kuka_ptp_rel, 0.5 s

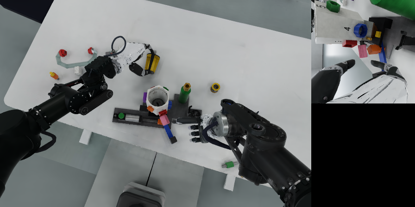R joints 99 -8 -43 68 56 -6 -39, 379 -26 101, -14 84 -53, 29 -48 -83, 29, tips 0 102 196, -1 163 205, -11 117 143, -31 122 144, -48 129 144. L joints -50 8 -31 -41 91 5 8, 566 141 47, 25 -63 -73, 97 13 21, 64, tips 26 87 198, 27 177 208, 31 119 145, 50 121 142, 66 128 140. Camera 241 -21 760, 25 12 -96, 36 -93 -2

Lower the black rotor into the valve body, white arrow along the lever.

R: GRIP(35.6)
L: PTP_REL {A1 -0.70, A2 3.81, A3 -0.77, A4 -7.92, A5 -0.88, A6 -2.44, A7 5.00}
L: GRIP(17.9)
